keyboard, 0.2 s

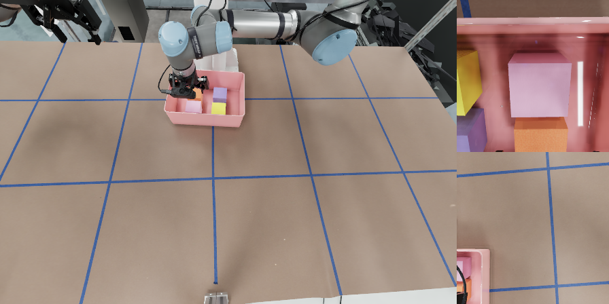R -378 342 473, 0 100 0, -100 0 2, 88. L -126 605 560, 1 95 30, -100 0 4, 87. Camera 698, 4 91 41, 100 -5 0

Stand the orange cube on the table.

L> d1 f7 w1
